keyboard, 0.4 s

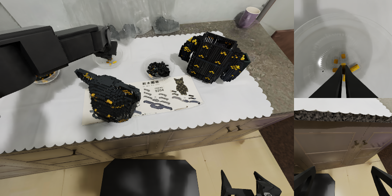R 311 503 -4, 13 52 85, 98 -17 -5, 99. L -184 472 506, -2 96 28, 100 4 -4, 5. Base. Camera 502, 1 87 50, 100 -1 0

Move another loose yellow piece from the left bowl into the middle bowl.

L> d3 r1 s5 k1 z20
